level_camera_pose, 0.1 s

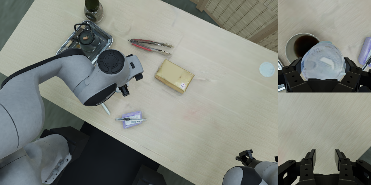R 390 807 -179, 0 100 -1, 17 -1 -99, 35. L -77 841 146, -2 100 1, 43 2 -90, 71. Camera 1001, 0 99 12, 100 0 0
R597702205500600499517499401035 L481710286498600501543502410071

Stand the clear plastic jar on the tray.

L473708292499600500543500410031
